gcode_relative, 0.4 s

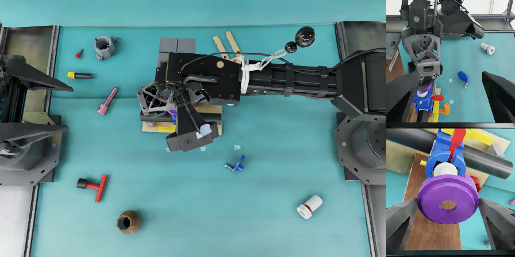R 72 44 176, 13 7 -99, -31 95 3, 57. L -2 214 349, -2 -99 -17, -100 2 0, 59. Camera -158 -3 784, 26 2 -96, 0 -100 -2

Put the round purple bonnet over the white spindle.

T1 G91 G1 X0.6 Y-0.2 Z-5.4 A-0.1 B0.0 C0.0 S15.6
T2 G91 G1 X0.0 Y0.0 Z0.0 A0.0 B0.0 C0.0 S59.7
